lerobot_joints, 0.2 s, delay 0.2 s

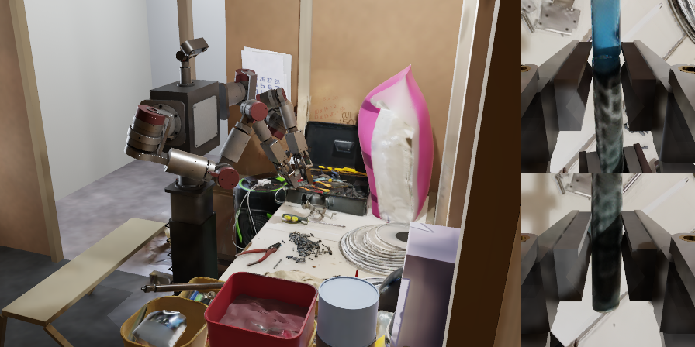R joints 160 -108 -102 -80 7 119 -5, 399 -11 186, 41 27 -87, 73 -66 14, 16. L joints 8 107 -34 -65 -43 107 -129, 446 43 186, 36 -10 -93, 67 -67 33, 17. Camera 902 -1736 881, -32 88 -34, 94 35 0
{"right_j1.pos": 160.4, "right_j2.pos": -108.1, "right_j3.pos": -102.2, "right_j4.pos": -79.9, "right_j5.pos": 6.8, "right_j6.pos": 118.9, "right_j7.pos": -5.2, "right_grip.pos": 20, "left_j1.pos": 8.0, "left_j2.pos": 107.1, "left_j3.pos": -34.4, "left_j4.pos": -65.5, "left_j5.pos": -43.2, "left_j6.pos": 107.0, "left_j7.pos": -128.5, "left_grip.pos": 20}

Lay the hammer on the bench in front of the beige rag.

{"right_j1.pos": 160.4, "right_j2.pos": -108.1, "right_j3.pos": -102.2, "right_j4.pos": -79.9, "right_j5.pos": 6.8, "right_j6.pos": 119.0, "right_j7.pos": -5.2, "right_grip.pos": 0, "left_j1.pos": 7.9, "left_j2.pos": 107.1, "left_j3.pos": -34.4, "left_j4.pos": -65.4, "left_j5.pos": -43.2, "left_j6.pos": 107.0, "left_j7.pos": -128.5, "left_grip.pos": 43}
